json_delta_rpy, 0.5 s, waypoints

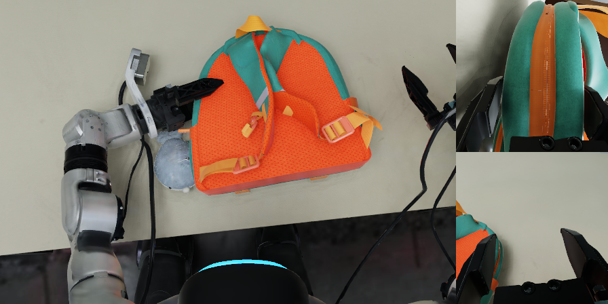R 356 -254 214, 86 45 -24, 46 -89 -1, 64. L 356 34 55, 41 -90 -16, 13 -12 98, 69. Camera 115 10 914, 17 0 -99, 1 -100 0

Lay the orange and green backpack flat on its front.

{"right": {"position": {"x": -20.4, "y": 40.2, "z": -8.1}, "rotation": {"roll": -1.7, "pitch": 1.7, "yaw": 9.9}, "grip": 0.00}, "left": {"position": {"x": 0.8, "y": 17.0, "z": 2.4}, "rotation": {"roll": 0.4, "pitch": -0.3, "yaw": 2.7}, "grip": 1.00}}
